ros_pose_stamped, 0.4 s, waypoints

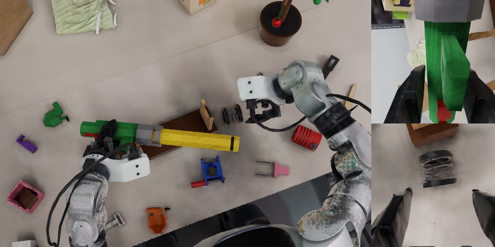R 313 -172 56, 11 50 -86, 97 -22 0, 61. L 326 123 151, 75 -40 -52, -50 17 -85, 30. Camera 66 65 940, 28 -10 -96, -33 -94 0
right_pose: {position: {x: 0.3132, y: -0.1721, z: 0.0557}, orientation: {x: -0.755, y: -0.600, z: -0.204, w: 0.166}}
right_gripper: {position: 0.0606}
left_pose: {position: {x: 0.3262, y: 0.1225, z: 0.1513}, orientation: {x: -0.483, y: 0.727, z: -0.429, w: 0.231}}
left_gripper: {position: 0.0301}

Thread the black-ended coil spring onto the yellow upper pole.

right_pose: {position: {x: 0.3144, y: -0.1593, z: 0.0530}, orientation: {x: -0.721, y: -0.643, z: -0.191, w: 0.172}}
right_gripper: {position: 0.0608}
left_pose: {position: {x: 0.3263, y: 0.1229, z: 0.1511}, orientation: {x: -0.484, y: 0.726, z: -0.428, w: 0.238}}
left_gripper: {position: 0.0000}
